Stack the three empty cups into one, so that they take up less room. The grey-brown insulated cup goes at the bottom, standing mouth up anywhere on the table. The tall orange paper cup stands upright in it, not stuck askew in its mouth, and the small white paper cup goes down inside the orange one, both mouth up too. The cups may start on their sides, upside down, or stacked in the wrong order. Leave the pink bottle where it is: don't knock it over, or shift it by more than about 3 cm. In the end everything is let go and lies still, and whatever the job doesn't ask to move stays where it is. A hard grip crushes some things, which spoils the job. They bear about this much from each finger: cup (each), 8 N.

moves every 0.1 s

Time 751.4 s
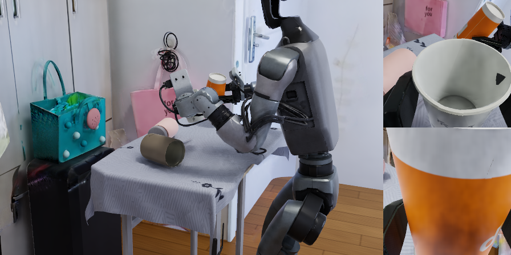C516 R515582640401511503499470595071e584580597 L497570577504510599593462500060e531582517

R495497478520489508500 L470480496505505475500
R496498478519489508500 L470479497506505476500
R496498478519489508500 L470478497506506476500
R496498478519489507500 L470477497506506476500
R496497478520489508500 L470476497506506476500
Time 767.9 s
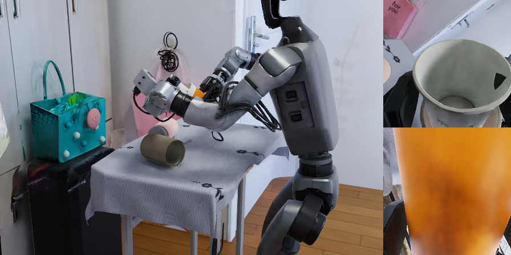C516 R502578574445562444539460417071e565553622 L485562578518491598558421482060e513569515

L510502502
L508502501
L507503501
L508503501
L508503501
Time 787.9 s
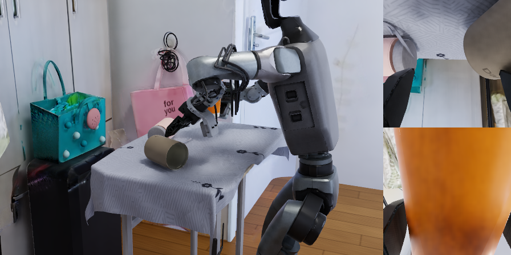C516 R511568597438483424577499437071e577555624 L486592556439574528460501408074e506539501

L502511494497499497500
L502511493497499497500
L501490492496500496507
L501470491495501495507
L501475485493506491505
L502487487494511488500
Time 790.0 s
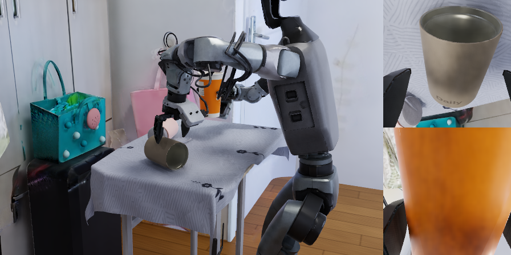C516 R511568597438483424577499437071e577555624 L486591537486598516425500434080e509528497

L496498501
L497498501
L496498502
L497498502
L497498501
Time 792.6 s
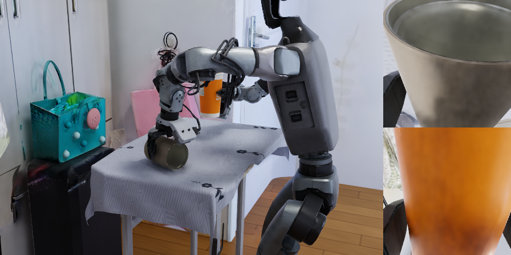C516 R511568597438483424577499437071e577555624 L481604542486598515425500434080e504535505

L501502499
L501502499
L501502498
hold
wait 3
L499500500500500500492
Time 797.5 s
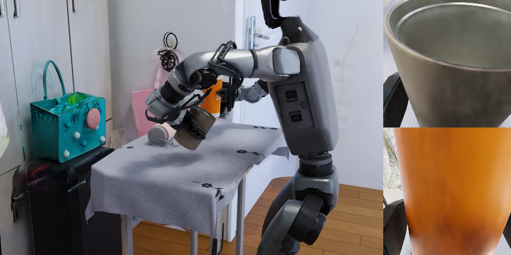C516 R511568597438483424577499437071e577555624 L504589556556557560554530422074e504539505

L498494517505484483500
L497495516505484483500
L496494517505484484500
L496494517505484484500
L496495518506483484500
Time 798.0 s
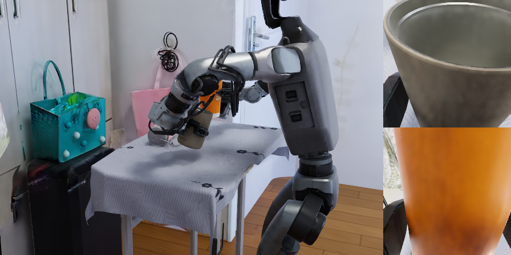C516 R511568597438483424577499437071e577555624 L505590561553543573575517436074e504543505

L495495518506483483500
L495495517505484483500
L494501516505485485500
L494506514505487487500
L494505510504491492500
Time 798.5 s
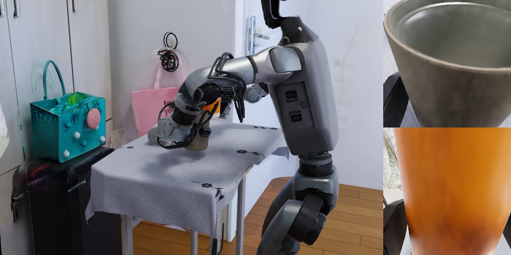C516 R511568597438483424577499437071e577555624 L505592567544526586589497455074e505549505

L492502507503494497500
L494503504502497500500
L496505503
L495503503503498501500
L496502503503499501500
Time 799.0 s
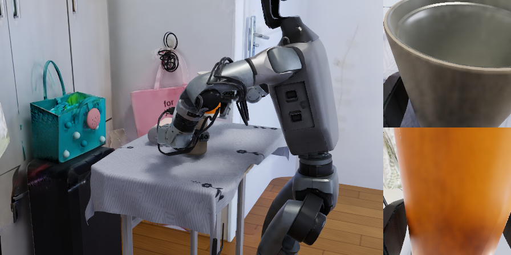C516 R511568597438483424577499437071e577555624 L504596568541525588591495459074e506552507

L496502503503499501500
L495502503503499501500
L496502502
L496501501
L498500501
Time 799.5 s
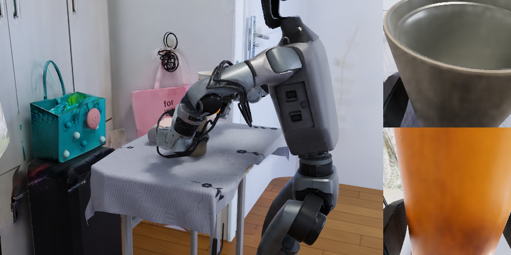C516 R511568597438483424577499437071e577555624 L504597568542523588590498457074e506555508

L498500501
L498501501
L498501500
L498501500
L498500500
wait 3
R498487494500499500500 L499501500499499501514
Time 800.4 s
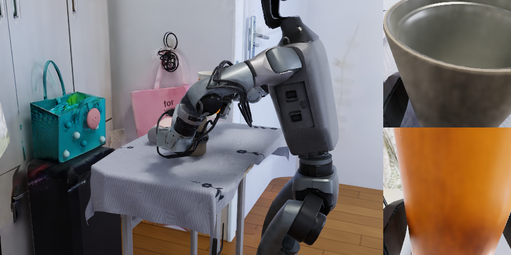C516 R511568597437483424577499437071e576554624 L503597569541523588591497459075e507555508

R496473488 L499500500499499501507
R496474486 L502499499500501501505
R493485475500496500500 L497495488
R488493467500495500500 L491493476
R488496465500495500500 L488491472
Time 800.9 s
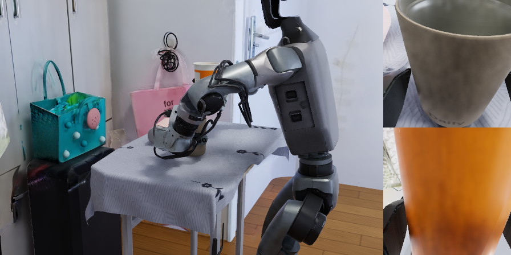C516 R508560588440483422580499439071e575550625 L501597563540524588591497459080e507554505

R488498464500496500500 L488486474502498500500
R487498462500496500500 L490482473503497500500
R488497463501495500500e477498496 L492481475503497499500e508493477
R488497464501495500500e475496495 L496477478504495499500e510489475
R489498465501496500500 L498475481504495499500
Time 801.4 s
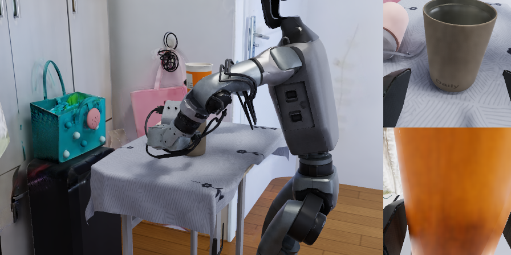C516 R502559574445484418583500444071e567550624 L496591552535523591594497465080e510551496

R490499467500497499500 L500474485505495500500
R493499477 L501482491504497499500
R495500485500498500500 L500484492504497500500
R497500489e487495496 L499484493504496500500
R496500490e486493496 L498484492503496500500
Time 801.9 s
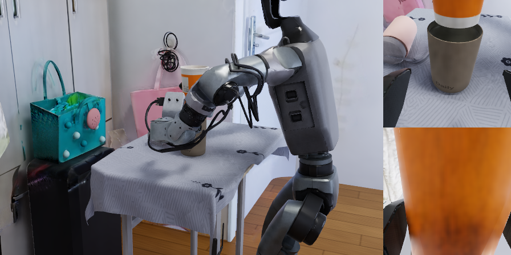C516 R499559563448484416585499447071e560551621 L496582545528519594596497472080e513545490

R497499493 L499487494503497500500
R498501495500499500500 L499489495502498500500
R498499495 L499491495502498500500
R497498494 L499491495
R497498494e490494496 L499491496502498500500
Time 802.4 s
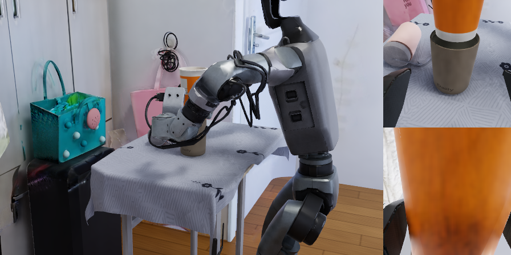C516 R498560561448485416585499448071e557550620 L495578542525517595597498475080e514542487

R498498494e489493496 L499492495502498500500e507498492
R498498497 L499494497e506500494
R499499498 L500496500
R499497499 L500495502
R499496498 L501498500
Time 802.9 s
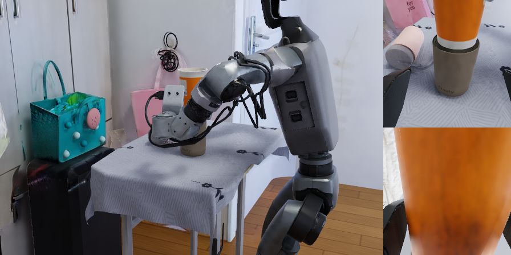C516 R498561561448485416585499448071e555549619 L495577542523515596597498477080e516542486

R499496498
R499496498
R499497499
R499498500
hold
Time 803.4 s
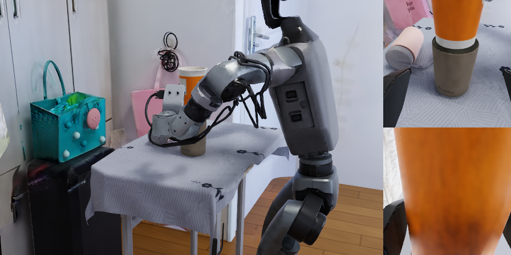C516 R498560560449485416585499448071e555548619 L495576542524515596597498476080e516542486

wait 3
R502501500501500501500
R504503500503500501500
R504506499503499501500
R504509499
R502510499e494500496
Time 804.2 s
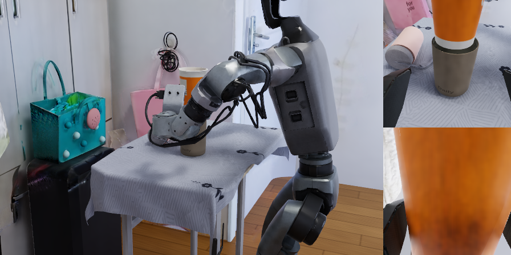C516 R498561560449485415585502448071e555548619 L495576541524515596597498476080e516542486

R502512500e493499496
R501510501
R500511502
R500513501
R500500500500500500500
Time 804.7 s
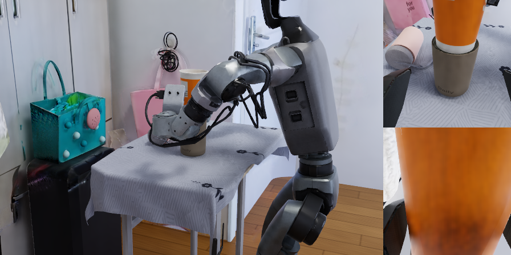C516 R499562560450483415586504449071e553549617 L495576541524515596597498476080e516542486

R500500500
hold
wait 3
R501501501
R501501502502500500500
R501501502
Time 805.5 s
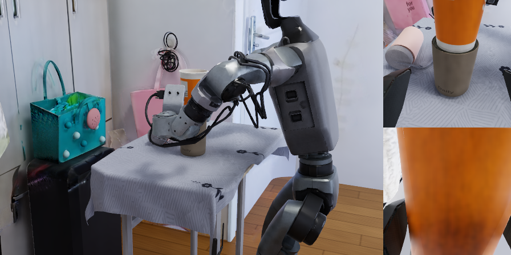C516 R498562560450484415586504449071e553548618 L495576541524515596597498476080e516542486

R501502501
R501505499
R501508500e494498496
R501508500e493498496
R500508502
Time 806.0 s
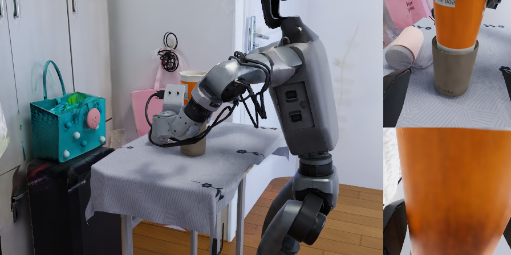C516 R499564560451485414586505450071e551548617 L495576541524515596597498476080e516542486

R500509502
R499509502
R500510502
R500509502
R500508502
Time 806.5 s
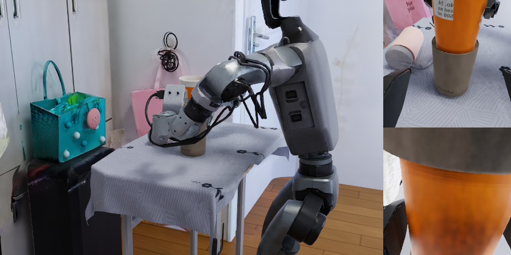C516 R499567560450485415586504449071e551550615 L495576541524515596597498476080e516542486

R500508501e496503495
R500509501e496503495
R500509501
R500509502
R500510502
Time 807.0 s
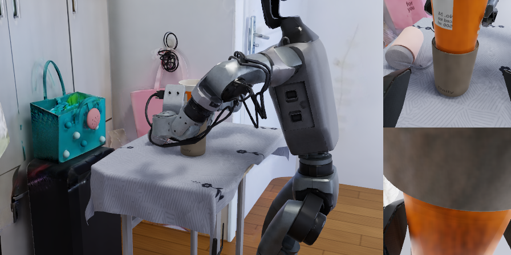C516 R498570560450484415586504449071e550552613 L495576541524515596597498476080e516542486

R501508501
R501507501
R500507501
R500507501
R500505501
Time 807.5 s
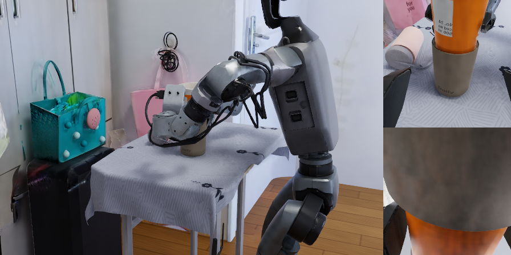C516 R498572560450484415586505449071e550555612 L495576541524515596597498476080e516542486

R501504501
R501503501
R501503500
R501503501
R501503500
R501503500
R501503500
R500502500
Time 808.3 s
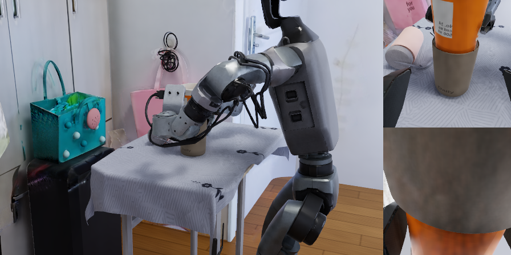C516 R499573560450484415586505449071e550555612 L495576541524515596597498476080e516542486

hold
R500500500
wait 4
R500499500500500501511
R500500500500500501511
R499497500499500501507
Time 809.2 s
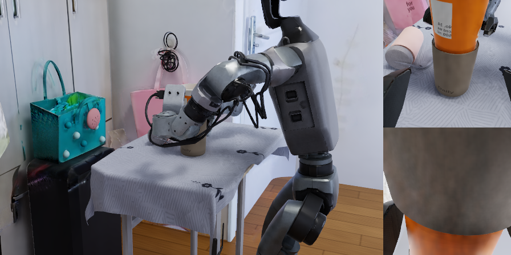C516 R499574560450486415586504449081e551555612 L495576541524515596597498476081e516542486

R499496500
R499497500
R499498501
R507499513
R514499525
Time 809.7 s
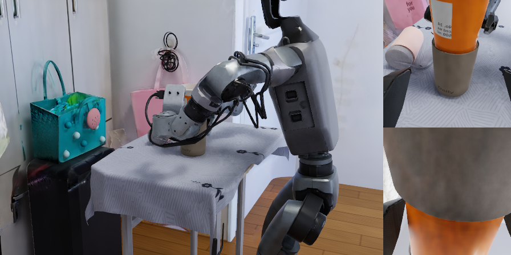C516 R500573563450485415586505449081e552555613 L495576541524515596597498476081e516542486

R517499530
R513498519
R511497515
R510497514
R509498515
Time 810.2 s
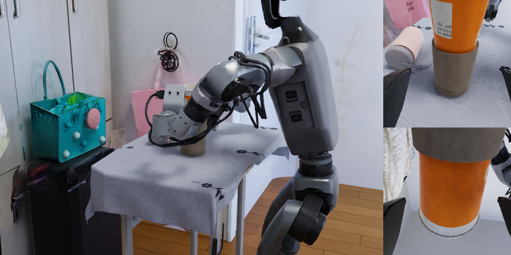C516 R505572573450485415586505449081e557553618 L495576541524515596597498476081e516542486

R508499512
R507499510
R506499509
R505499508
R505500508
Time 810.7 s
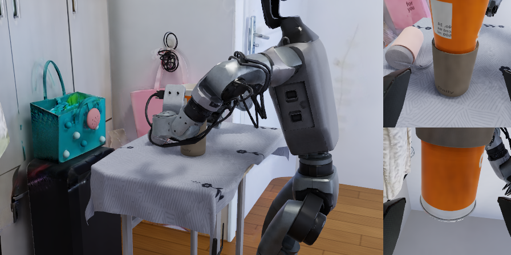C516 R508572577450484415586505449081e560552620 L495576541524515596597498476081e516542486

R504500508
R504500507
R502500504
R502501502
hold
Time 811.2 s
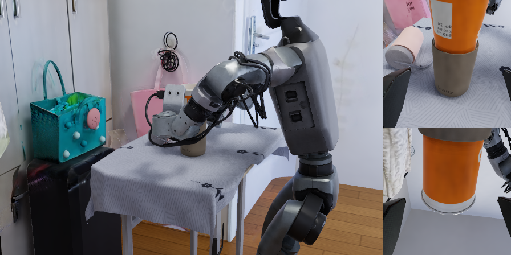C516 R509572579450484415586505449081e561552621 L495576541524515596597498476081e516542486

hold
hold
hold
hold
hold
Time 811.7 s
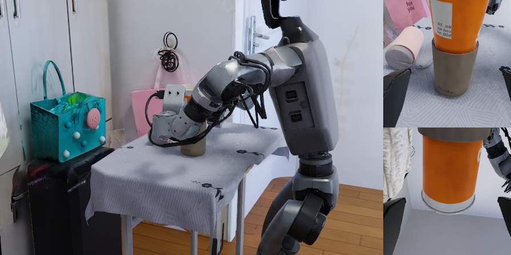C516 R509572579450484415586504449081e561552621 L495576541524515596597498476081e516542486

hold
hold
hold
hold
hold
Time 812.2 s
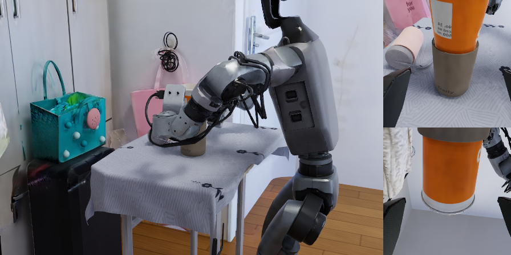C516 R509572579450484415586504449081e561552621 L495576541524515596597498476081e516542486

done
